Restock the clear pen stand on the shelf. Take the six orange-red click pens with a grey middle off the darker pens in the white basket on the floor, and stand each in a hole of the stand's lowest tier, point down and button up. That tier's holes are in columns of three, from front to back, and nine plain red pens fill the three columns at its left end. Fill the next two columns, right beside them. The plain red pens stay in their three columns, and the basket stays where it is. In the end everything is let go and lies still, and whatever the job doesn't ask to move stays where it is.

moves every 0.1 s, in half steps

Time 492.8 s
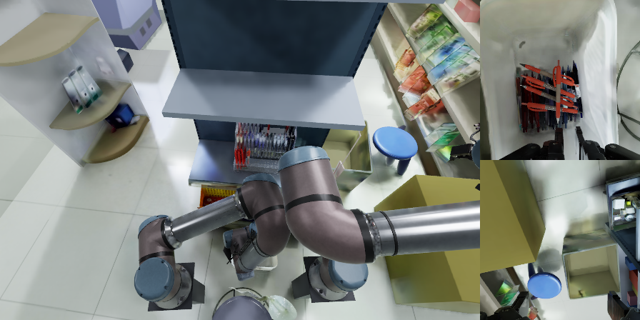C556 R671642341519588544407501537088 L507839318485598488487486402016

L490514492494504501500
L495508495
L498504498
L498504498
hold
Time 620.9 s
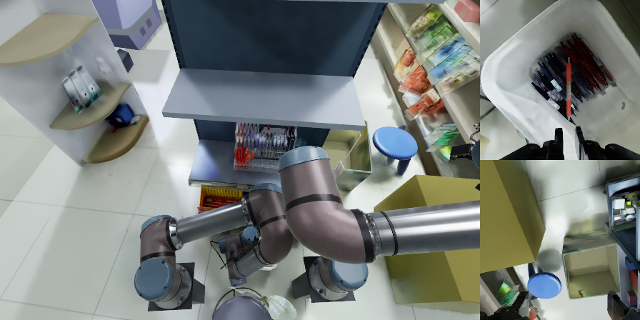C556 R671642341519588544407501537088 L516841311507599486569506572017

L504494497
L504496499
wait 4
L499534506
L490608520
L473684530502498500500
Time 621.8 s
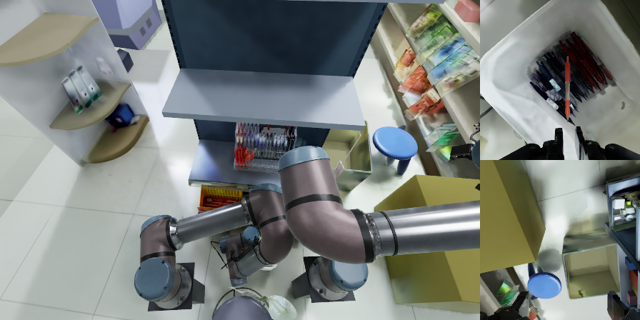C556 R671642341519588544407501537088 L517845312507599486569506572017

L462702532
L464664523
L471612516
L479564508
L487532505
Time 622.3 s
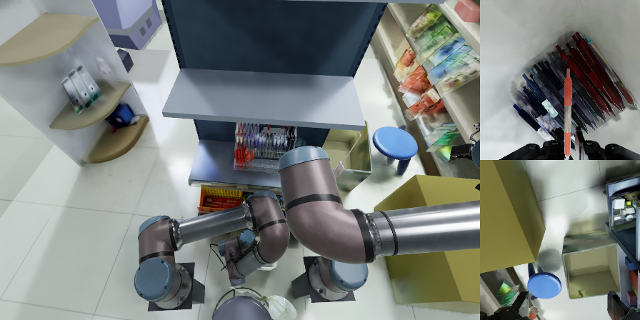C556 R671642341519588544407501537088 L513866315507599487568505573017

L492516502
L494508501
L496506501
L496504501
L496504501
L496504501
L496504501
L496502501
L496502501
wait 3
L498510500
L498516500
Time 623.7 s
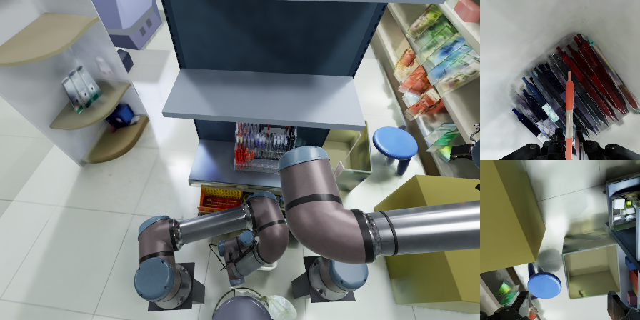C556 R671642341519588544407501537088 L512868315507599487568505573017

L500522500
L500524502
L500524502
L500524500
L500522500
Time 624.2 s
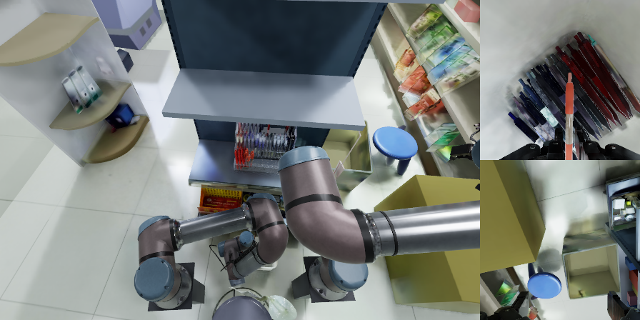C556 R671642341519588544407501537088 L512871315507599487568505573017

L500520500
L500518500
L500516500
L500516500
L500512500
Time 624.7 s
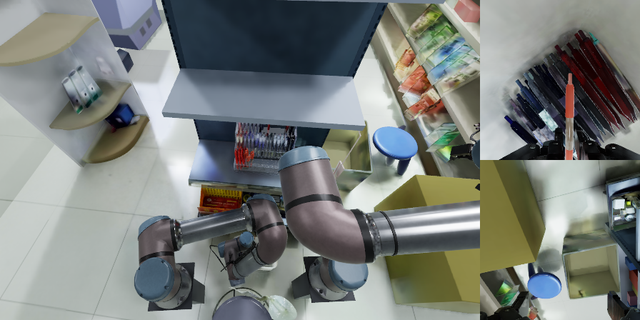C556 R671642341519588544407501537088 L512874315507599487568505573017

L500512500
L500510500
L500510500
L500510500
L500508500
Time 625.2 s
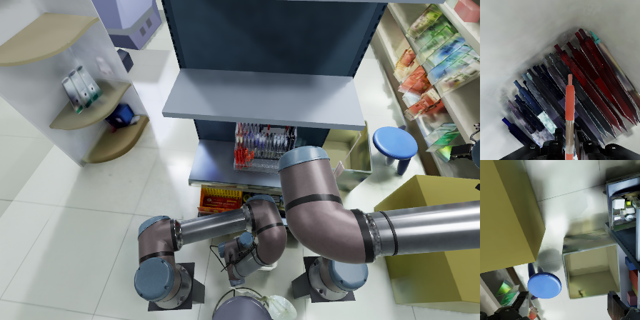C556 R671642341519588544407501537088 L512876315507599487568505573017

L500508500
L500508500
L500506500
L500504500500500500484
L500502500500500500484
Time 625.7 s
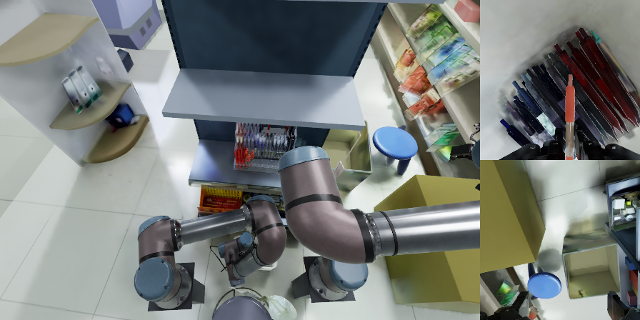C556 R671642341519588544407501537088 L512877315507599487568505573017

L502502500500500500484
L502500500
L502494500500500500492
L500488500498500500492
L500488500498500500492
L502490500
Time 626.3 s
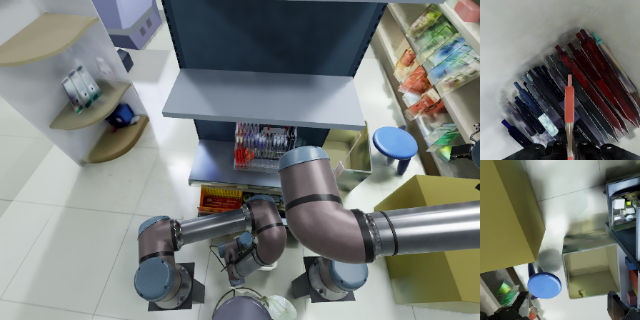C556 R671642341519588544407501537088 L511876315507599487568505573009

L504492499
L504494499
L504496499
L504496499
L504498499
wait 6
L504478501
L511426502
L511360504
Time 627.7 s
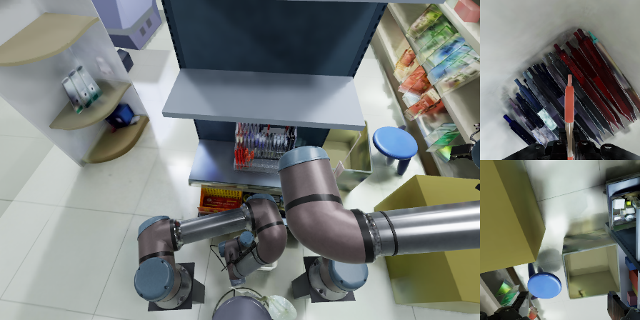C556 R671642341519588544407501537088 L512874315507599486568505573009

L504304501
L496280499
L487304496
L487360496
L487414496
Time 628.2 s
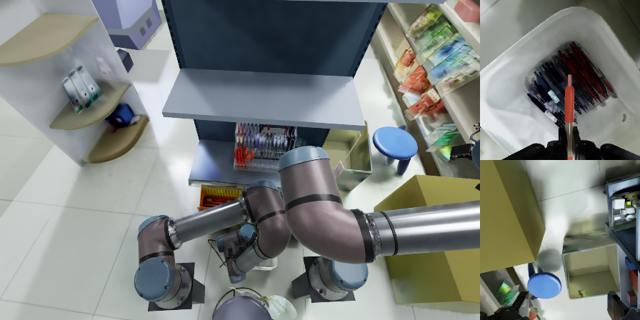C556 R671642341519588544407501537088 L513845316507599486568505573009

L491454498
L494478499
L496490499
L498496500
hold
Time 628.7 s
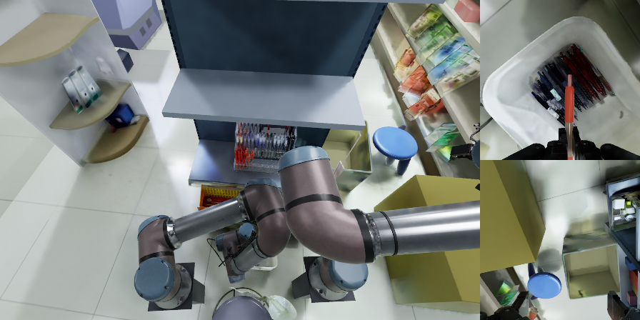C556 R671642341519588544407501537088 L512841315507599486568505573009

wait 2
L501494506504502501492
L512476518512510500492
L526448540522520500492
L543412565536534499492
L559370590551548498492
L571326610565560499492
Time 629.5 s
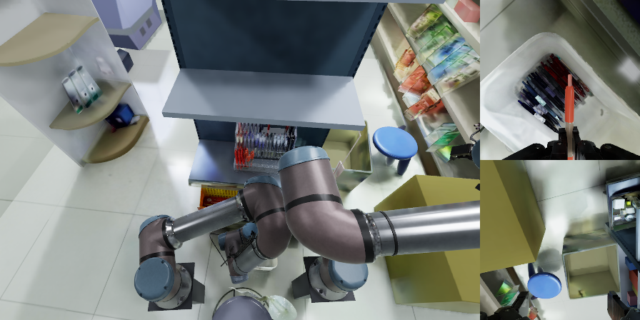C556 R671642341519588544407501537088 L517831322507600499577496564009

L576282626578570501492
L558320599562556502492
L555290601568558505492
L549262602575560510492
L536304580561548508492
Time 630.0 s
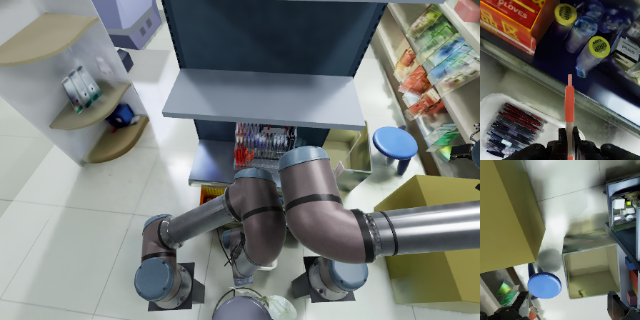C556 R671642341519588544407501537088 L527801339510594532593479531009

L531270586570550513492
L519242584576552515492
L511290565562540512492
L501264565569542517492
L487254560571538519492
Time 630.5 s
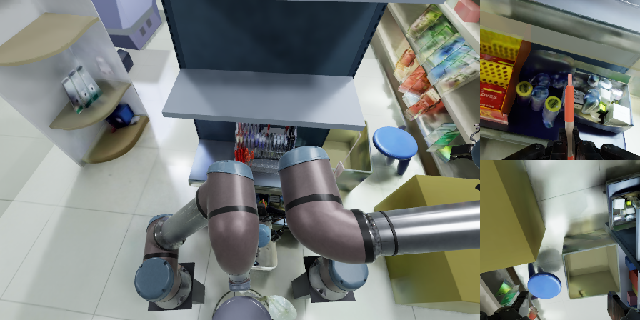C556 R671642341519588544407501537088 L530767350516579560598480500009

L477238558576538522492
L478292543561528519492
L471302536559524519492
L465322529552518516492
L464342523546514515492
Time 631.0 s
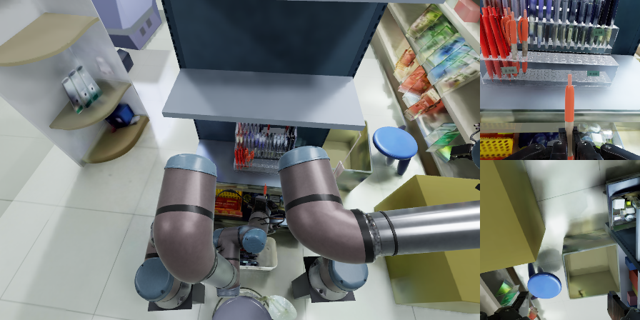C556 R671642341519588544407501537088 L527734357520557580598493480009

L469374518537510513492
L478416513524508509492
L485450507515504505492
L493474504509502502492
L496488501
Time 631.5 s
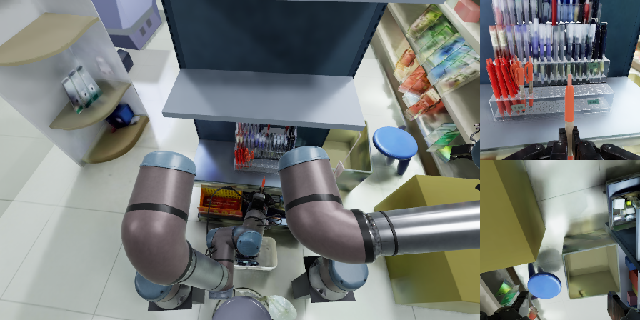C556 R671642341519588544407501537088 L524721359521548585597500476009

L498494500
hold
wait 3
L501498504
L508492509504502499492
L518484519506502499492
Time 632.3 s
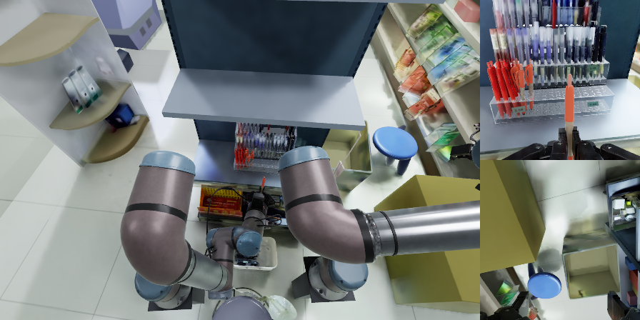C556 R671642341519588544407501537088 L524720359521546586597500476009

L529476533512502498492
L536466546515500495492
L538460560521500494492
L537454572526496495492
L528454582529494494492
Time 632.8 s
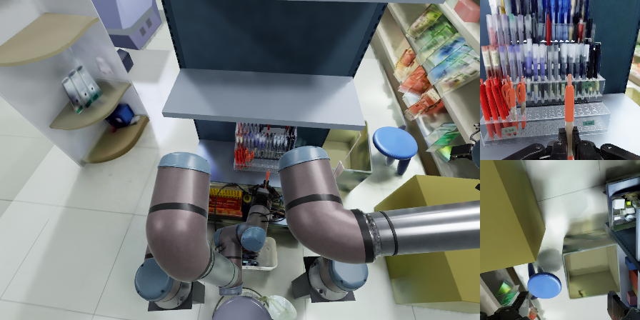C556 R671642341519588544407501537088 L529715366523538590597500476009

L516456589532490496492
L498464594534488497492
L482472595534484497492
L465484593535480499492
L450494587531478500492
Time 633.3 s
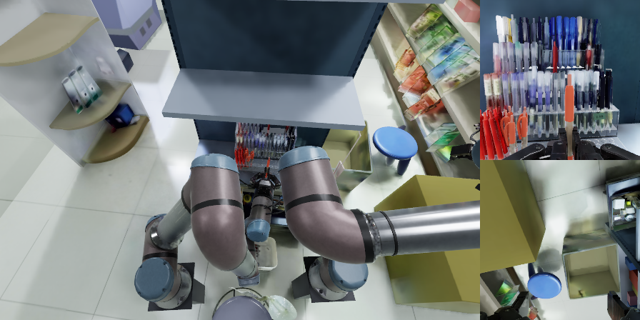C556 R671642341519588544407501537088 L530710378518523596598501481009

L438506580529476500492
L432514569525476501492
L434520558521478502492
L440522545516482501492
L453520532511486502492
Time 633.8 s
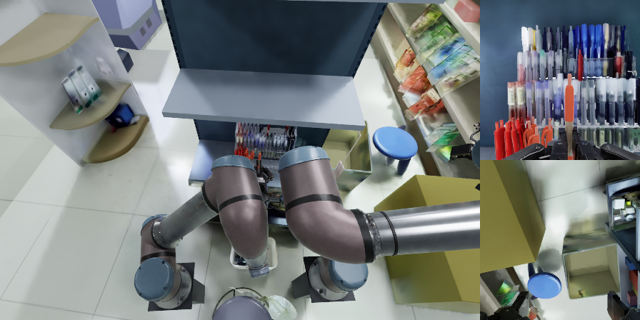C556 R671642341519588544407501537088 L521710389507510599600503493009

L469514520506492501492
L482510512504494501492
L491506508
L495504505
L496504503
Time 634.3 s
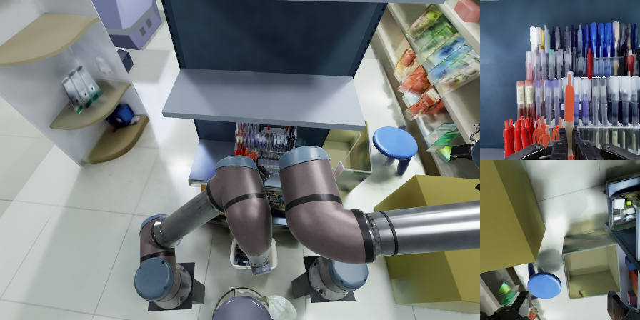C556 R671642341519588544407501537088 L517712392503507600600504497009

hold
hold
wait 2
L496504511
L492506522
L490506531
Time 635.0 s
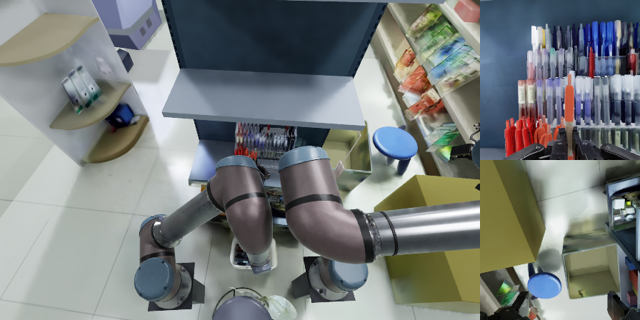C556 R671642341519588544407501537088 L516712393502507600600504497009

L489504537
L487504537
L487504537
L488504533
L491504528
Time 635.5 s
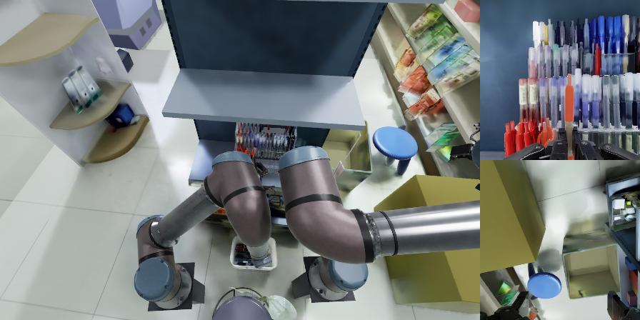C556 R671642341519588544407501537088 L514713398502507600600504497009

L494504522
L495506515
L498508509
L499512504
L500514502
